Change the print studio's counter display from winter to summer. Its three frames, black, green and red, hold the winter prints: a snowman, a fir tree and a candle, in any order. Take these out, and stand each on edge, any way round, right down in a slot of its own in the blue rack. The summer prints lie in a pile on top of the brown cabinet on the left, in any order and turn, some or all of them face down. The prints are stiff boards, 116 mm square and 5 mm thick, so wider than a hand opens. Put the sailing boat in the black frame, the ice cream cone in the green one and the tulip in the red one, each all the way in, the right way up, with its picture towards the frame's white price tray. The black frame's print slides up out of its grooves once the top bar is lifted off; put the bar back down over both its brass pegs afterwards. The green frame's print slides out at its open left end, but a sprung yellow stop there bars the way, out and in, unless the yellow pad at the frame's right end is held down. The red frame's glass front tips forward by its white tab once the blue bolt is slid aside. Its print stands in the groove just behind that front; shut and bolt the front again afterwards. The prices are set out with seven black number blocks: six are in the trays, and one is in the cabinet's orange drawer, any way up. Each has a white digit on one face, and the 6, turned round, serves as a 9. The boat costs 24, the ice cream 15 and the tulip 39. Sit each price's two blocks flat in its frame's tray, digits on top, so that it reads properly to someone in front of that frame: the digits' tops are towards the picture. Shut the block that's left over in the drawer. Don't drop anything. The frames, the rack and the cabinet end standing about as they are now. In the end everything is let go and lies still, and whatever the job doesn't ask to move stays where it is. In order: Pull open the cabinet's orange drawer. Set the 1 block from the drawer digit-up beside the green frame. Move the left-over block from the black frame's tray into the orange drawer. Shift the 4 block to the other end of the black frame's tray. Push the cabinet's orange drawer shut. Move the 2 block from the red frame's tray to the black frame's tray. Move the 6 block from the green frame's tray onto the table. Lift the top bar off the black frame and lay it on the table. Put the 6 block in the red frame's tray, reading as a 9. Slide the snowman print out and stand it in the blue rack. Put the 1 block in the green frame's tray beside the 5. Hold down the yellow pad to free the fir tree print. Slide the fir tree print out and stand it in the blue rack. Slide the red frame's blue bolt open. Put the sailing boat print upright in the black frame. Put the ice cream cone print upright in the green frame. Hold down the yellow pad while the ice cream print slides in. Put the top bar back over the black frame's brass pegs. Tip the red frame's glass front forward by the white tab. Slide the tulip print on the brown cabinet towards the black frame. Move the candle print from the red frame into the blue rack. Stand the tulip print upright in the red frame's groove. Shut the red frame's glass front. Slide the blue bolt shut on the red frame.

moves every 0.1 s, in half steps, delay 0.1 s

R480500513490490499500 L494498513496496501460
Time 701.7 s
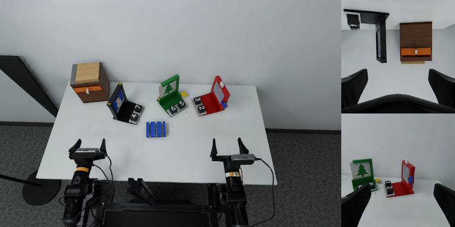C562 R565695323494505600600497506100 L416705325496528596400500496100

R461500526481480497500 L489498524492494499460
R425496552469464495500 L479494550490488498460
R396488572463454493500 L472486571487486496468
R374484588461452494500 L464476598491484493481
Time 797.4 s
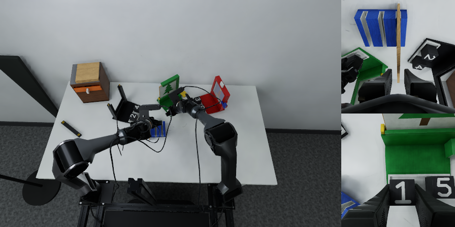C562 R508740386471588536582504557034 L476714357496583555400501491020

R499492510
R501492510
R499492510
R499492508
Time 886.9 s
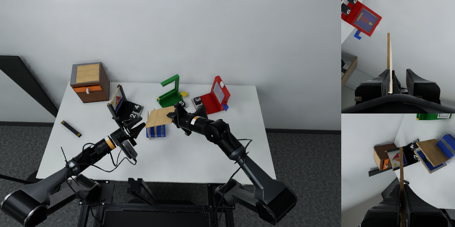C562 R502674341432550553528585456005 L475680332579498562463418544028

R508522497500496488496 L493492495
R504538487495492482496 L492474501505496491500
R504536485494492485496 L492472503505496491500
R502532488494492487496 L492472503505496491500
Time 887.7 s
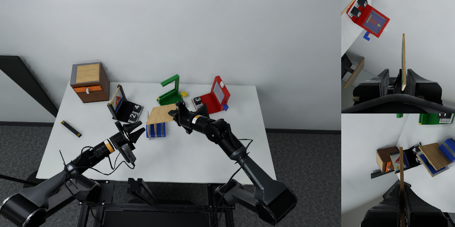C562 R504674341433551554530585457005 L475682330579500561465418545029

L500492500
L500496500
hold
hold
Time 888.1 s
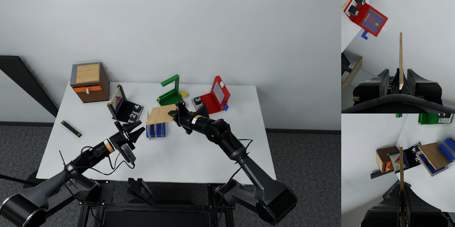C562 R504675341433551554529585456005 L475681330579499561464418545029

hold
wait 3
L514498510
L527496520500502502500
L537496529
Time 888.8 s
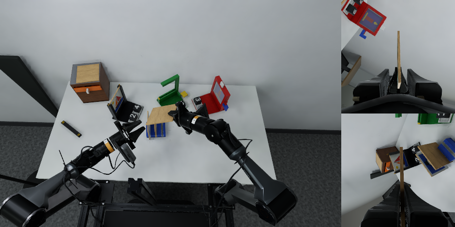C562 R503675341433551554529585456005 L475680330579497561463418544029

L540504535
L540506535501502504500
L537508533
L525508520
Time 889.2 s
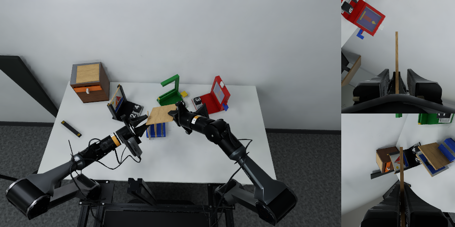C562 R503675341433551554529585456005 L482679337580498561464418545029

L515504508
L508506501
L506508499
L504508499
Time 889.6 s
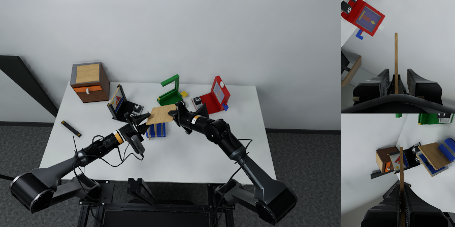C562 R503675341433551554529585456005 L483679338580498560464418544029

L504508499
L504506499
L502504500
L500504502500500500471
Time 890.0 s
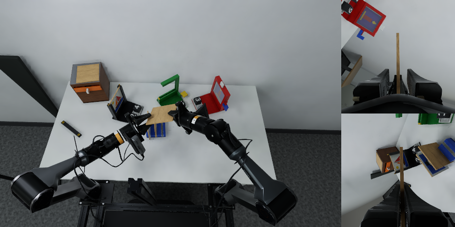C562 R503675341433551554529585456005 L484680338580498560465418544029

L500502500500500500471
L500500500500500500486
hold
hold
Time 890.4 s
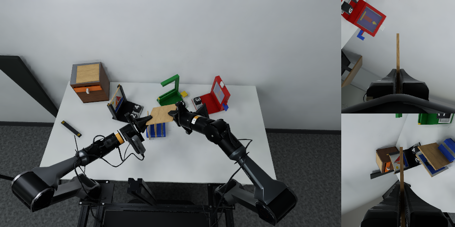C562 R503675341433551554530585456005 L484680338580498560465418545005

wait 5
R500500500500500502522
R500500500500500502522
R514488488500498500515
R530478473
R539472464
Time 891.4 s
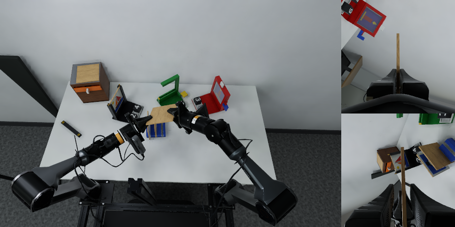C562 R505674341433551554529585456025 L484680338580499560465418545005

R539468462
R523498489501496490475 L492508517492488501496
R508530515503492481475 L483518535482476505496
R497572549507486469489 L465532566467456507496
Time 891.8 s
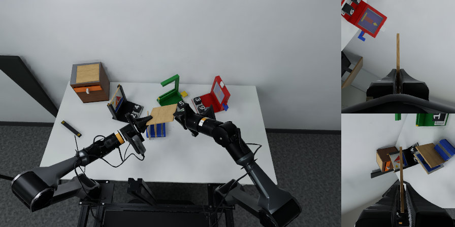C562 R509672338434553553532584456000 L484682339577502563465419546005

R493606576508480458500 L451538590455442507496
R494620584510478456500 L442544602442438505496
R496620581510478458500 L441550604434440504496
R497590561509482468500 L443562604425456509496
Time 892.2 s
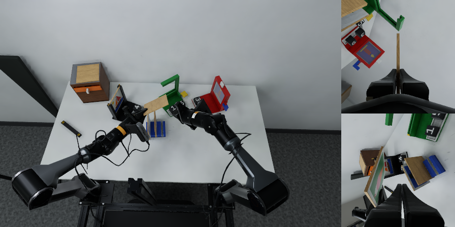C562 R508691351442565549555575465000 L476688355552526581451431554005

R497566547507486477500 L443566604417472512496
R500532526504490487500 L445570595413486499496
R502510514503494493500 L452570584415496486496
R503496508 L470570571426506465496
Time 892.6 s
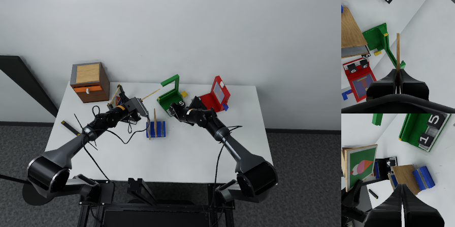C562 R507700356446570546565570470000 L467698374540564566444460572005

R501492506 L481568563436510451496
R501494504 L499562549459512456496
R501494504 L513554534476510463496
R502496502 L519542521491506479496
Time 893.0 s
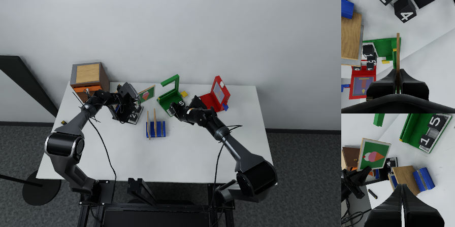C562 R507699357445570546565570471000 L463709384555570546440494580005

L518534513498504488496
L513516506499504494496
L509504503
L504498501
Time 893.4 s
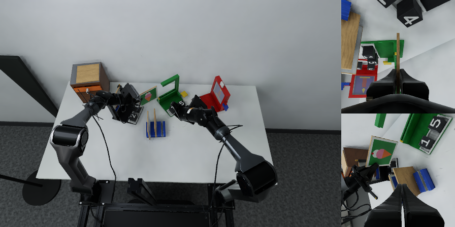C562 R508699357445569547565570471000 L465715386560568543442499581005

L504496501
L504496499
L504496499
L504496499
L504498499
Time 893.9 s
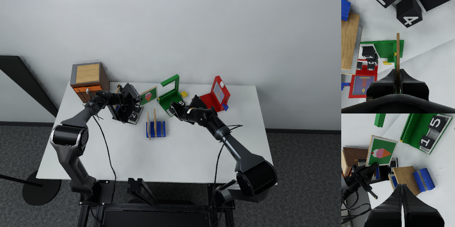C562 R508699357445570546565570471000 L465714386560567543442499581005

hold
hold
hold
hold
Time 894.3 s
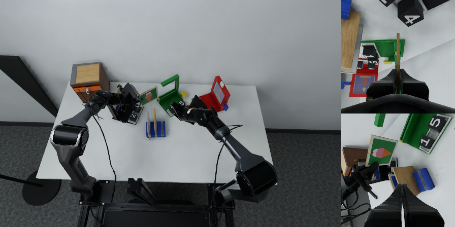C562 R508699357445570546565570471000 L465714386560567543442500581005

hold
R506510525504492489500 L502508502
R513520549509482480500 L505516503
R527540585517466465500 L504514501
R535554610521452454500 L502508502
R539562626525442452500 L500504500
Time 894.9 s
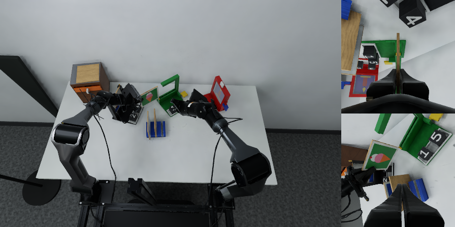C562 R511702367449573545576563484000 L466715386561567542442501582005

R542566631527436451500 L498504500
R542568629530432455500 L498504500
R542568629532432457500 L498506500
R539572626535432460500 L498504500
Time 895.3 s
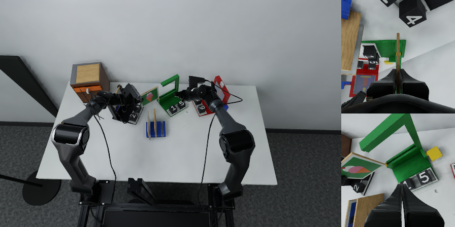C562 R519715394454580539588538527000 L466715387561567543442501582005

R536576622537430462500 L498504500
R528582603532440469500 L498504498
R519586584529450475500 L500504498
R507578549518470485500
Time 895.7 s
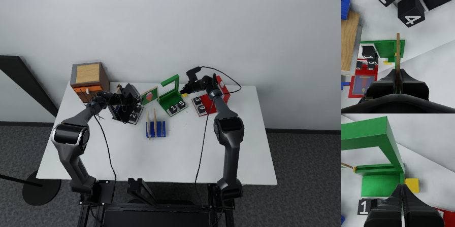C562 R524727412455581538579516559000 L466716387561567543442500581005

R500568524509484495500
R498552512506494499500
R498542510
R501538506
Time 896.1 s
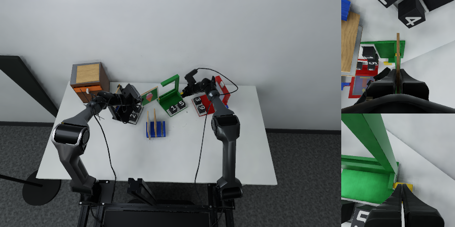C562 R524738416453581537572510569000 L466716387561567543442500581005

R503540504
R502540502
R502538502
R502528500 L500506500
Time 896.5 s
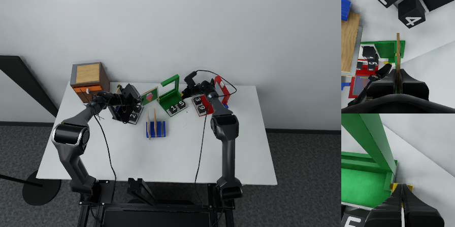C562 R524742417453580538571509569000 L466716387561567543442500581005

R503526495 L500514500
R505524493 L500516500
R505524493 L500516500
R503524493 L500510500
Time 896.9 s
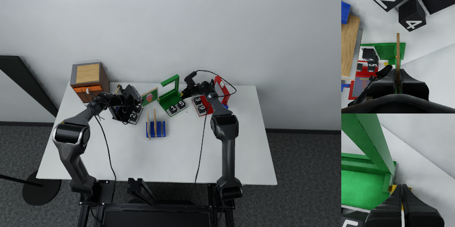C562 R523743418453579539572509569000 L466718386561567543442500581005

R503522493 L500506500
R503520493 L500504500
R503516493
R501512494
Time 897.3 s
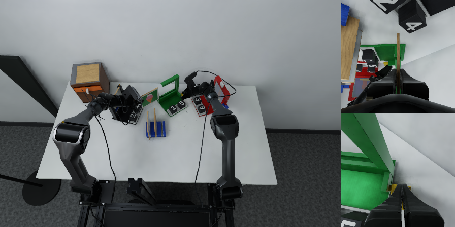C562 R524744418453579539572509569000 L466719386561567543442500581005

R501510496
R499508496
R499506496
R499506496 L502500502
R499504496 L505502503
R499504496 L505502503
R499504496 L505500503
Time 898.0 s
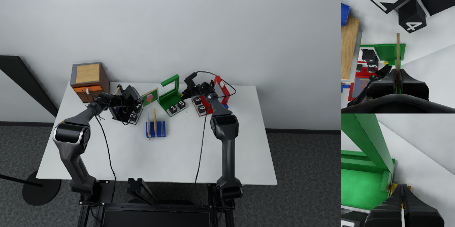C562 R524745418454579539572509568000 L466719386561567543442500581005

R499504496
R500504498
R500504498
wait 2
L505500503
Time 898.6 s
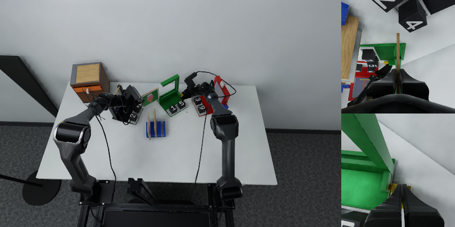C562 R524745418454579539572509568000 L467719387561567543442500581005

L509502507
L507502507
L509502509
L509502509
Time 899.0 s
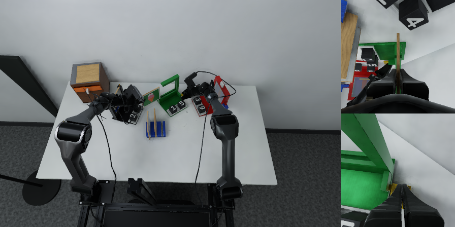C562 R524745418454579539572509568000 L469719388561566543442501581005

L507502507
L507502507
L509500509
L509500509
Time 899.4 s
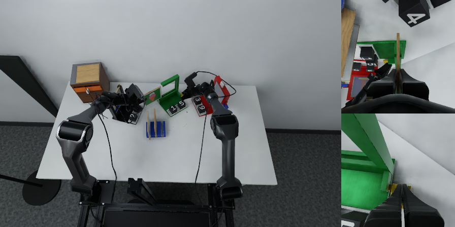C562 R524745418454579539572509568000 L470719389561566543442501581005

L509500509
L509500509
L507500507
L507500509
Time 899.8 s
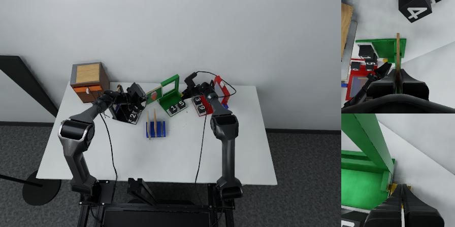C562 R524745418454579539572509568000 L472719391561567543442501581005

L509500509
L507500507
L503500504
hold
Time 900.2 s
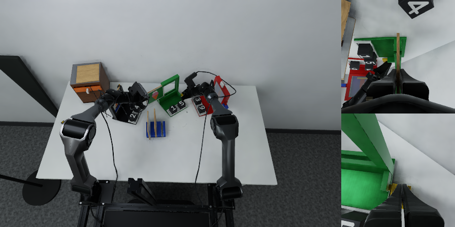C562 R524745418454579539572509568000 L474719392561567543442501581005

hold
hold
L514500510
L527498520
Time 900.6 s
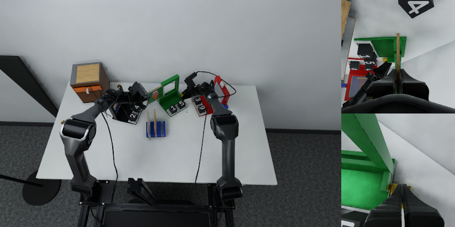C562 R524745418454579539572509568000 L474719392561567543442500582005

L539498529
L543496530
L543496532
L543496530
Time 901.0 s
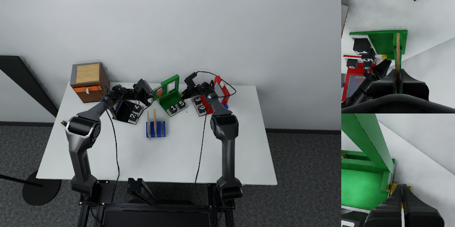C562 R524745418454579539572509568000 L482718397561567542443501582005

L543496530
L543494530
L541494528
L538494527
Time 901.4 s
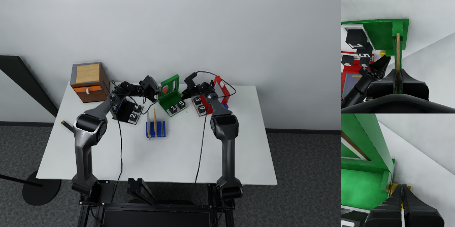C562 R524745418454579539572509568000 L488718402561567542443501582005

L525496517
L511496508
L502496502
L502496502
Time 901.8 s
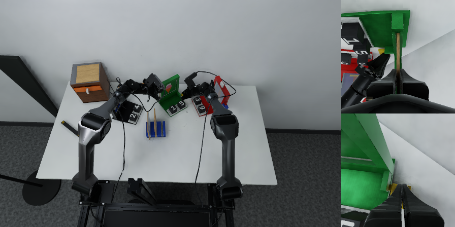C562 R524745418454579539572509568000 L492718404560568542443500582005

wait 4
L500498502500498498522
L500498502500498498522
L500498500500498498514
L498494500
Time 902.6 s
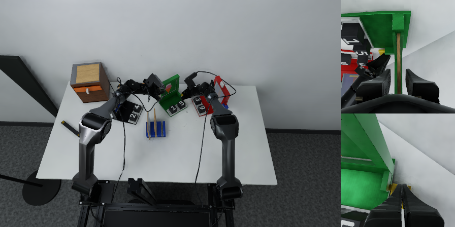C562 R524745418454579539573509568000 L492719404560568542442501582025

L498494500
L498496500
L498496500
R500482498 L484484490
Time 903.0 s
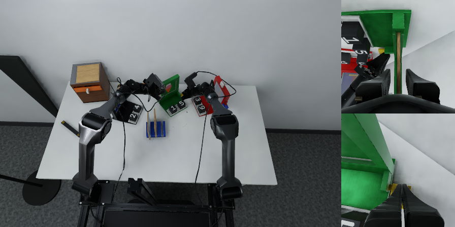C562 R524745418454579539573509568000 L492719404561567542442501581025

R500466498 L471472482
R500446498 L466466477
R500428498 L462464477
R498418500 L455480468498492502519
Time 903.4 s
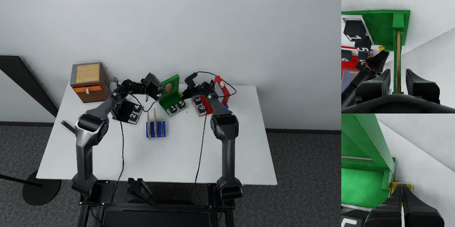C562 R524744416454581536573511567000 L488714402560567544440501580025

R497410507508498501500 L451498455496484503519
R489408494507496503500 L427514430494464503509
R479402479505492505500 L403518417496448503500
R454376460506488511500 L387520406498434502500
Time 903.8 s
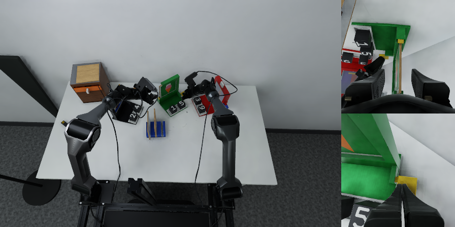C562 R524741413454583531572515568000 L479715393553569548431503572044

R433358447505484518500 L384518402500428502500
R406348441506480523500 L380520403500424498500
R390344442508478527500 L377522405499422494500
R385346444510480529500 L368526415496424488500
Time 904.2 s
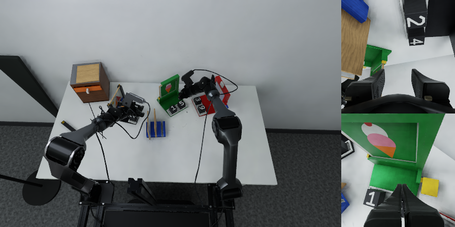C562 R515728404446581523565523573000 L460718377529570565408502539044

R383348447513480530500 L363528421494426485500
R392354453515482530500 L359528434496430484500
R398356457517484530500 L350530444496432486500
R421370469518488526500 L344528455495434493500
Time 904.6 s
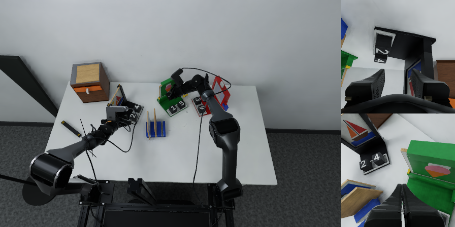C562 R496714393432572515552532579000 L434723363502572570401511492044

R439382481519492521500 L342526461496438501500
R462402491518496515500 L341526465495438505500
R480416499516498512500 L339526465493434507500
R488422504516500510500 L339526467491430505500
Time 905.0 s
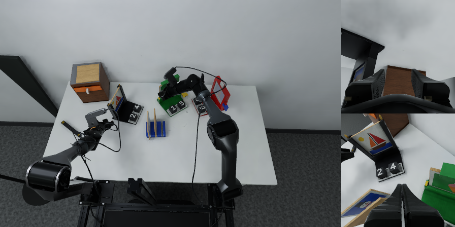C562 R489709390428568513547534581000 L411726359480573566409511461044

R491424505516500510500 L337532466487430506500
R491426505516500510500 L344536473485436506500
R491426505515500508500 L354534483487442506500
R492438503513500506500 L387538499491460505500
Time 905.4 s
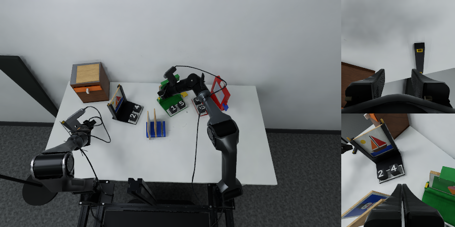C562 R489705391427567515547533582000 L384731354455576547432506427044

R494460501509500505500 L414540509493474505500
R496484499 L444540516497488505500
L459536522
L476524516
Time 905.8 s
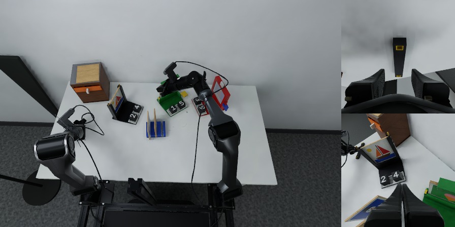C562 R488699391425564518546530584000 L370739355447577536445501416044

L485510510
L493504505
L492502503
L494502503
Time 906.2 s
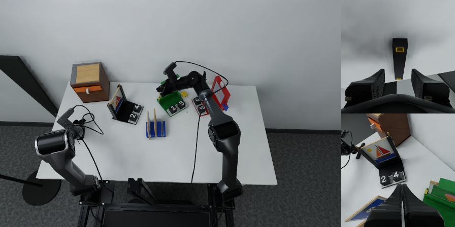C562 R488699391425564517546530584000 L369740356447576537445502417044

L494502503
L496502501
hold
hold
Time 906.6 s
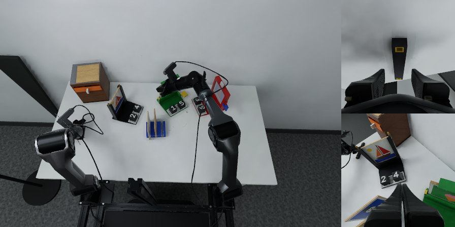C562 R488699391425564517546530584000 L369740356446576537444501417044

hold
hold
L491510507
L482520513
L476526518
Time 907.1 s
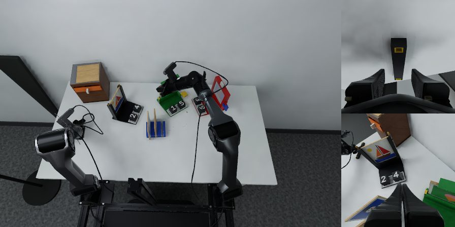C562 R488699391425564517546530584000 L367742357446576536445500417044

L476526518
L486516512
L493506507
L499500504
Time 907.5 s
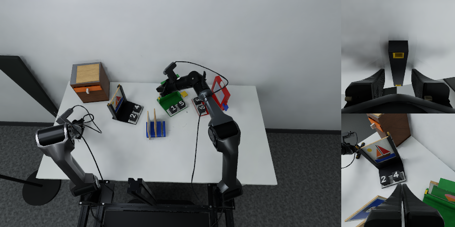C562 R488699391425564517546530584000 L365745359447576536444500417044

hold
hold
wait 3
L500500500502500500460
L500500500502500500460
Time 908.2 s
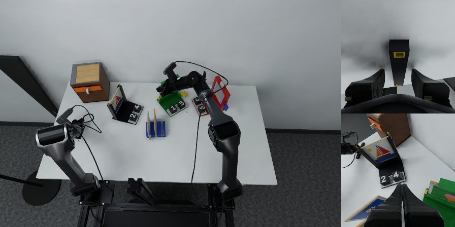C562 R488699391425564517546530584000 L364745359446576536444501417036

L500500500500500500472
L500502498498500500481
L499502496498500500481
L502502498500500500481
L502488500
L504474499500502498490
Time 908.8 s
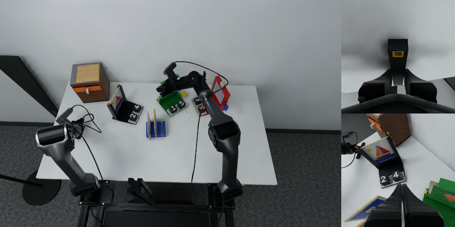C562 R488699391425564518546530584000 L364745359446576537444501417020

L504462501
L505454503
L505446505
L507440505504504499490
